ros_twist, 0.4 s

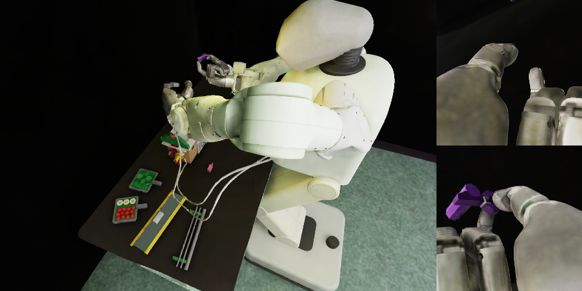R 510 -132 382, 70 -31 64, -56 -80 22, 6, tips -27 -90 193, -24 -99 193, -15 -76 100, 4 -80 92, 22 -87 79. L 500 88 393, 7 -99 -12, 93 11 -35, 27, tips -33 87 194, -32 120 193, -12 79 98, 5 80 91, 24 86 80. Camera 148 690 863, 22 -61 -76, -94 -34 0

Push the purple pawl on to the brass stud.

right_twist: {linear: {x: 0.000, y: 0.000, z: 0.000}, angular: {x: 0.00, y: 0.00, z: 0.00}}
right_gripper: {position: 0.000}
right_thumb: {thumb_x: 0.000, thumb_y: 0.000, thumb_z: 0.000}
right_index: {index_x: 0.000, index_y: 0.000, index_z: 0.000}
right_middle: {middle_x: 0.000, middle_y: 0.000, middle_z: 0.000}
right_ring: {ring_x: 0.000, ring_y: 0.000, ring_z: 0.000}
right_little: {little_x: 0.000, little_y: 0.000, little_z: 0.000}
left_twist: {linear: {x: 0.005, y: -0.079, z: 0.060}, angular: {x: 0.14, y: -0.65, z: -0.19}}
left_gripper: {position: 0.028}
left_thumb: {thumb_x: 0.000, thumb_y: 0.000, thumb_z: 0.000}
left_index: {index_x: 0.000, index_y: 0.000, index_z: 0.000}
left_middle: {middle_x: 0.000, middle_y: 0.000, middle_z: 0.000}
left_ring: {ring_x: 0.000, ring_y: 0.000, ring_z: 0.000}
left_little: {little_x: 0.000, little_y: 0.000, little_z: 0.000}
